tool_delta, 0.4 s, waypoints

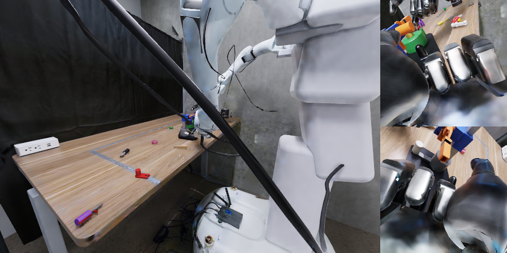R 17 152 929, -66 6 -75, -3 -100 -6, 37, tips -25 -138 245, -23 -186 246, -5 -143 145, 21 -138 143, 37 -147 131. L 37 174 772, -3 -39 92, 35 86 38, 30, tips -43 147 231, -42 186 229, -20 155 132, 0 156 130, 15 166 116. Camera 294, 0 26 97, 100 0 0

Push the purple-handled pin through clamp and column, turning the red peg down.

R500500500500500500502t500500500i500500500m500500500r500500500 L500500500500500500503t500500500i500499500
